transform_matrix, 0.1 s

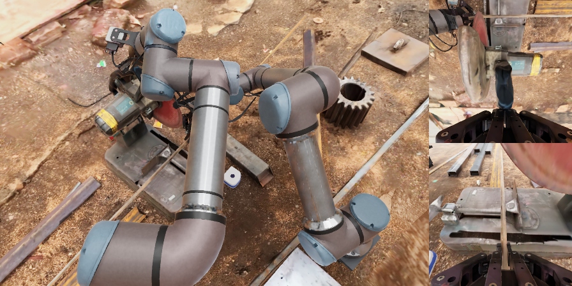R 673 -189 112, -10 61 -79, 99 17 0, 12. L 740 -53 552, 64 10 -76, -15 99 0, 0. Camera 0 272 1277, 42 -37 -83, -67 -74 0
right matrix: -0.131 0.986 -0.101 0.673 0.775 0.165 0.610 -0.189 0.618 0.001 -0.786 0.112; gripper: 0.012
left matrix: -0.751 -0.153 0.642 0.740 -0.117 0.988 0.099 -0.053 -0.649 -0.001 -0.760 0.552; gripper: 0.000

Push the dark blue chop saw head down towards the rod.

right matrix: -0.131 0.986 -0.102 0.673 0.775 0.166 0.610 -0.189 0.618 0.001 -0.786 0.112; gripper: 0.000
left matrix: -0.756 -0.152 0.636 0.723 -0.115 0.988 0.099 -0.056 -0.644 0.001 -0.765 0.545
